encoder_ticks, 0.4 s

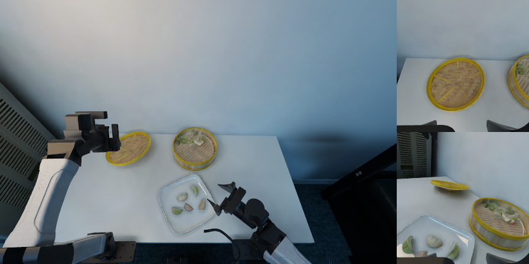R joints 37 18 7 2 -11 -12, 189 -127 154, 66 73 -15, 75 -64 18, 74. L joints 1 75 83 -50 1 0, 337 303 299, 75 1 -67, 2 -100 1, 74. Camera -78 -30 893, 63 -4 -77, -2 -100 3
2473,2256,2127,2074,1927,1914,74,2058,2901,2996,1477,2054,2043,74

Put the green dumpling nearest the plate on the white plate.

2472,2256,2127,2070,1927,1914,74,2058,2901,2996,1477,2054,2043,74
